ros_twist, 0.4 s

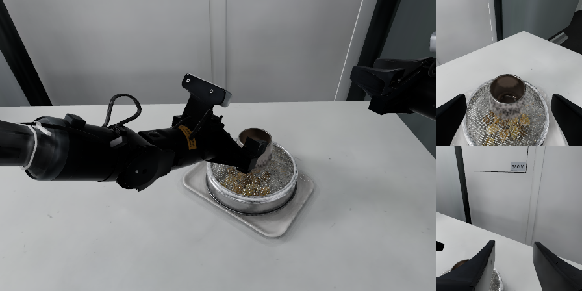R 398 -256 296, 86 50 -5, 50 -86 -1, 40. L 388 -53 183, 68 -61 -40, -66 -75 0, 99. Camera -1 -31 488, 76 2 -65, 1 -100 -2

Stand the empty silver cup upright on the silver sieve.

right_twist: {linear: {x: 0.000, y: 0.000, z: 0.000}, angular: {x: 0.00, y: 0.00, z: 0.00}}
right_gripper: {position: 0.040}
left_twist: {linear: {x: 0.001, y: 0.001, z: 0.002}, angular: {x: 0.01, y: 0.01, z: 0.01}}
left_gripper: {position: 0.100}
